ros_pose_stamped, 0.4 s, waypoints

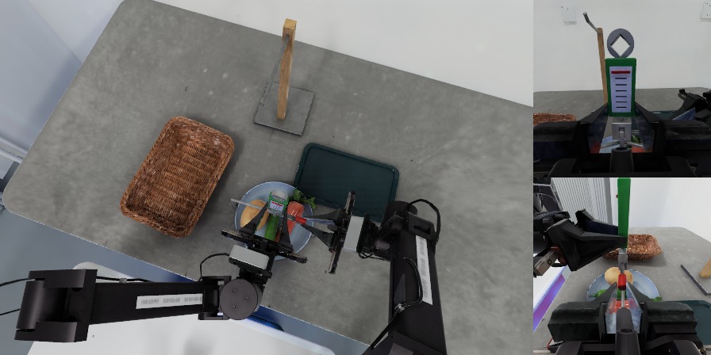R 320 -173 142, 2 95 -32, 100 -2 -1, 13. L 316 -104 189, 100 -1 0, -1 -100 -1, 36. Camera 190 -126 805, 29 9 -95, 31 -95 0
right_pose: {position: {x: 0.3201, y: -0.1732, z: 0.1420}, orientation: {x: -0.582, y: -0.565, z: -0.416, w: 0.412}}
right_gripper: {position: 0.0127}
left_pose: {position: {x: 0.3159, y: -0.1040, z: 0.1886}, orientation: {x: -0.706, y: 0.009, z: -0.708, w: 0.001}}
left_gripper: {position: 0.0362}

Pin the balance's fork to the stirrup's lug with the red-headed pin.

right_pose: {position: {x: 0.3208, y: -0.1455, z: 0.1440}, orientation: {x: -0.583, y: -0.562, z: -0.416, w: 0.414}}
right_gripper: {position: 0.0092}
left_pose: {position: {x: 0.3161, y: -0.1042, z: 0.1879}, orientation: {x: -0.707, y: 0.012, z: -0.707, w: -0.003}}
left_gripper: {position: 0.0000}
